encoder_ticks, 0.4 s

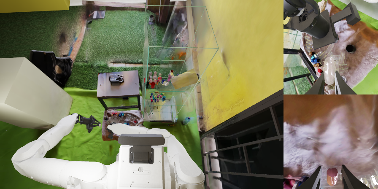R joints -36 4 90 63 60 -19 74, 380 234 15, 19 -11 -98, 50 86 0, 29. L joints 39 79 -83 -90 -29 -54 7, 383 382 167, -3 -75 -66, -55 56 -62, 15. Camera 56 -8 1524, 41 2 -91, 2 -100 -1
1641,2095,3072,2762,2727,1827,2892,29,2491,2941,1105,1029,1715,1434,2133,15

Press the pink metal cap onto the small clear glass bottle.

1642,2094,3068,2755,2724,1833,2887,30,2491,2941,1105,1029,1715,1434,2133,0
